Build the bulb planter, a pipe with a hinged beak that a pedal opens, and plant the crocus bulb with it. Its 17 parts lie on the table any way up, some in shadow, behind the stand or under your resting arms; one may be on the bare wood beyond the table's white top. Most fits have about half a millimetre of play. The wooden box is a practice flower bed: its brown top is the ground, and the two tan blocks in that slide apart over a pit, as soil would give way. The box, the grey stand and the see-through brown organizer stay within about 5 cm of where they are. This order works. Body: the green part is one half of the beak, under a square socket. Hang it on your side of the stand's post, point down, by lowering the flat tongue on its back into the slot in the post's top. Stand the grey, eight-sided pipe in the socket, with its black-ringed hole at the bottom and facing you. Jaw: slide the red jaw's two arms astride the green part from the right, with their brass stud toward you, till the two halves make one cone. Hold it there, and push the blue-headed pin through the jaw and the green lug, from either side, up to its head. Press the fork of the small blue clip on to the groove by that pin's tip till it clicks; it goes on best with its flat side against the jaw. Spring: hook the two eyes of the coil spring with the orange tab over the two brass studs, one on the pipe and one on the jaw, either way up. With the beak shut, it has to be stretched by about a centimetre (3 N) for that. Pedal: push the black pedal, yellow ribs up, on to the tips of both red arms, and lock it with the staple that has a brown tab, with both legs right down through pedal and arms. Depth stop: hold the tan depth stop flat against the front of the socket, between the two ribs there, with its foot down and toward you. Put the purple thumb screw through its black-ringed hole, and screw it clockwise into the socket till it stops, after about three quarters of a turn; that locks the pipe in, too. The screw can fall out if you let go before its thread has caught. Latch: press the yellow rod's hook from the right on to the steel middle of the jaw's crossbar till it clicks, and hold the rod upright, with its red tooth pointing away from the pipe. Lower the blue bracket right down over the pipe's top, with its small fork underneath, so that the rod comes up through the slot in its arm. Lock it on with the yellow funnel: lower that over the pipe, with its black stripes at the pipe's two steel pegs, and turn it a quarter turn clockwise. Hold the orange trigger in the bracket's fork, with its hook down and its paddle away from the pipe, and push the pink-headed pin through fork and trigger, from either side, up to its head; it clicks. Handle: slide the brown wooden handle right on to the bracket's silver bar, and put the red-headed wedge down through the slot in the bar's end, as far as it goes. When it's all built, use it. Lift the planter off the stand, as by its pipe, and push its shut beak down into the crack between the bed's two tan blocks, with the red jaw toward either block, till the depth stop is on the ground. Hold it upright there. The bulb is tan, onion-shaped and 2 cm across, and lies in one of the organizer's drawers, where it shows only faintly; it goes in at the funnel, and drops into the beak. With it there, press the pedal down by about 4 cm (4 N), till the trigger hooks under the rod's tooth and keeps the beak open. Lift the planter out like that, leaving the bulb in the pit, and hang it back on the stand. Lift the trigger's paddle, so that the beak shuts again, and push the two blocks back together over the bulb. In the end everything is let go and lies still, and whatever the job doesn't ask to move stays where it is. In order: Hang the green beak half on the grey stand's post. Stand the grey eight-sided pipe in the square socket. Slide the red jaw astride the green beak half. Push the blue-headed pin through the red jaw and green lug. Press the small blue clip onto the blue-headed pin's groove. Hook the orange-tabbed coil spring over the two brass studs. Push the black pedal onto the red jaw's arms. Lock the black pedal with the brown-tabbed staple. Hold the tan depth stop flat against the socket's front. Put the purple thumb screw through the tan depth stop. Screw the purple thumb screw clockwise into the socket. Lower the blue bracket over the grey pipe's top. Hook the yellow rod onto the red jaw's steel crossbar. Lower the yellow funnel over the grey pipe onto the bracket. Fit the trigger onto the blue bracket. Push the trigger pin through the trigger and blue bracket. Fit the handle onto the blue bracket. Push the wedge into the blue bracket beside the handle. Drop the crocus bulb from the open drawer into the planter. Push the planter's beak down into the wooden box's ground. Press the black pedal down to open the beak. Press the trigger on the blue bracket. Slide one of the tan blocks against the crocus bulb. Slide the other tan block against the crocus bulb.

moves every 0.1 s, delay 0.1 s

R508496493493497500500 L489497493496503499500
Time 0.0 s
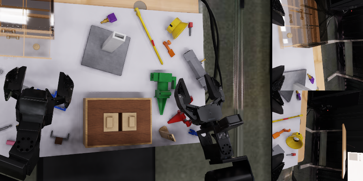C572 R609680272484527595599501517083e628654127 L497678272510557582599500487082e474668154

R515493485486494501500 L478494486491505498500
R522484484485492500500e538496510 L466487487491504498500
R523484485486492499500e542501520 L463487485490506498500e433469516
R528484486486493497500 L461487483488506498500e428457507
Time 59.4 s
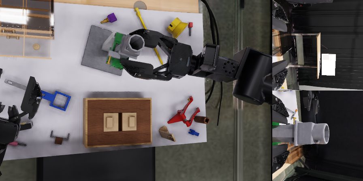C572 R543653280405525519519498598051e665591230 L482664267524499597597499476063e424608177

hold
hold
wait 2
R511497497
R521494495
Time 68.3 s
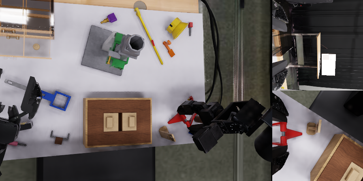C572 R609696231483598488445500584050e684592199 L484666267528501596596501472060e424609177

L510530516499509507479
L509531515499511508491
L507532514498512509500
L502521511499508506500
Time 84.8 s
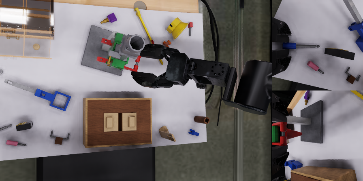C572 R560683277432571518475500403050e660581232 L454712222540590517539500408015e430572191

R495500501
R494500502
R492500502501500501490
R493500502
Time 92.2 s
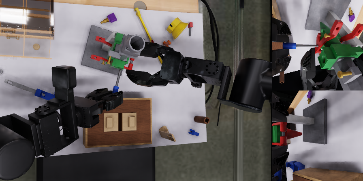C572 R556683278431570519475501403050e657582234 L545680254571562534569430483015e433590211

hold
hold
L500501502
L501500503
L501500504500501501490
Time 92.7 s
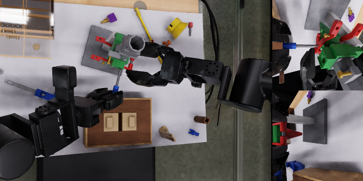C572 R556683278431570519475501403050e657582234 L546680254571562534569430483015e434589212

L501500504
L501500503
hold
hold
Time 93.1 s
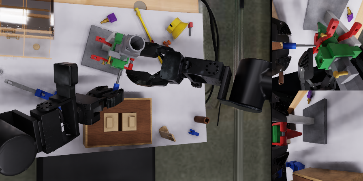C572 R556683278431570519475501403050e657582234 L546680256570562534570431482015e435589213

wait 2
L501500505
L502500510
L503500512
L502500510
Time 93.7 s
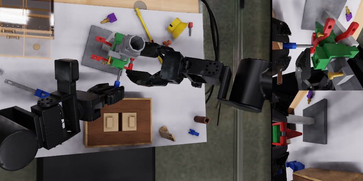C572 R556683278431570519475501403050e657582234 L547680259571562534570431482015e436588215

L502500508
L501500505
L501500505
L501500506
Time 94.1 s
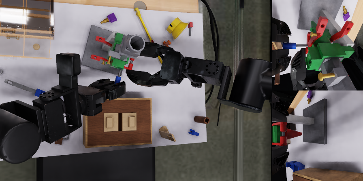C572 R556683278431570519475501403050e657582234 L547680261571562534570431482015e437587217

L501500507
L501500507
L501500504
hold
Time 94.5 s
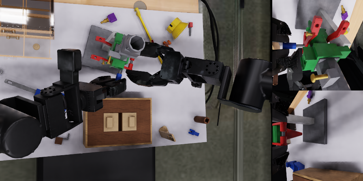C572 R556683278431570519475501403050e657582234 L548680263571562534570431482015e438587218

hold
hold
L500500502
L500500503
L500500504
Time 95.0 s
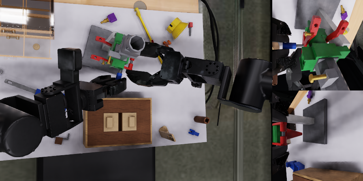C572 R556683278431570519475501403050e657582234 L548680264571562534570431482015e439587219

L501500504
L501500505
L501500505
L500500503
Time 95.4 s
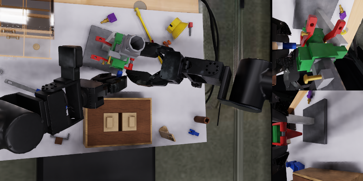C572 R556683278431570519475501403050e657582234 L548680265571562534570431482015e439587220

hold
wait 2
L500500503
L501500506
L502500508
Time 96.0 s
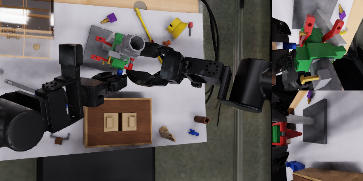C572 R556683278431570519475501403050e657582234 L548680266571562534570430482015e440586220

L502500508
L501500505
L500500502
L499500502
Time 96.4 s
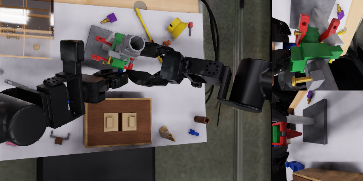C572 R556683278431570519475501403050e657582234 L549680268571562533570431482015e441586222

L499500503
L499499503
L499499502
L499500502
L499500502
L499500502
L499499502
L499499502
L499500502
L499500502
L499500502
R500500500500500500514 L499500502
R500500500500500500508 L499500502
R500500500500500500506 L500499502
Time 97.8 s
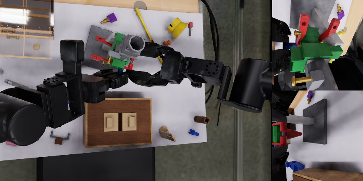C572 R556683277431570518475501403056e657582234 L549680268571562533570430482015e441586222

L500499502
L499500502
L499500502
L500499502
R506495499 L500499502
R512489497 L499500502
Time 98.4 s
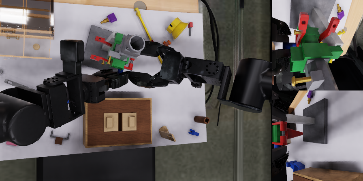C572 R557683277431570518475501403057e659581233 L549680268571562533570430482015e441586222

R519481495 L499500502
R523477493 L500499502
R515484496 L500499502
R505494499 L499500502
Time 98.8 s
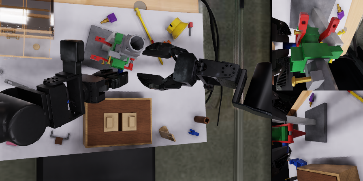C572 R564675276431570519475501403057e664578227 L549680268571562533570430482015e441586222

L499500502
L500499502
L500499502
L500500502
L499500502
L499499502
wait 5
L500500502500500500516
L500500501500500500516
L500500501500500500514
